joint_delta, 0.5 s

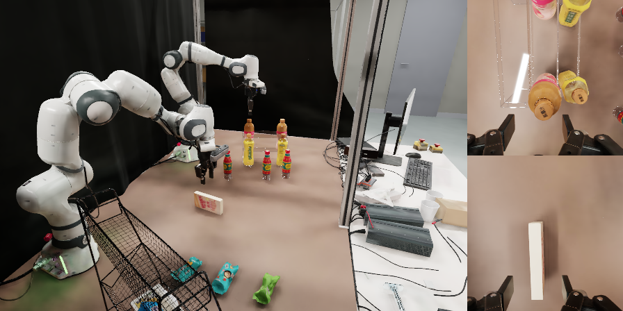R joints -2 17 56 -120 -18 130 78, 350 -67 178, 0 4 -100, -26 -96 -4, 60. L joints 7 -28 2 -137 2 108 -7, 393 600 335, -2 1 -100, 26 -96 -1, 60. Camera 810 -1182 805, -26 88 -39, 96 28 0

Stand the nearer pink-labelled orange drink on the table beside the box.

R471057401309892384123501 L499491499489495512491501
